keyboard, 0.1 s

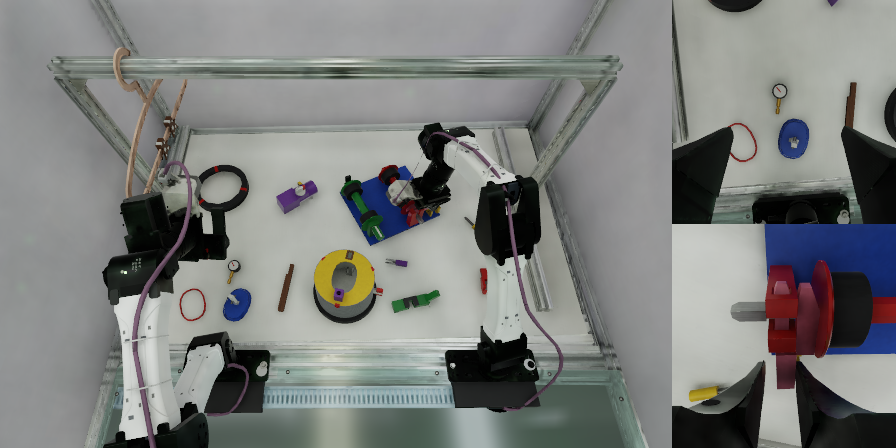R 220 896 579, -21 97 -9, -41 -1 91, 26. L -300 698 381, 5 67 74, 100 0 -7, 89. Camera 969, -3 86 51, 100 4 0

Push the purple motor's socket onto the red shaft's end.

R> x1
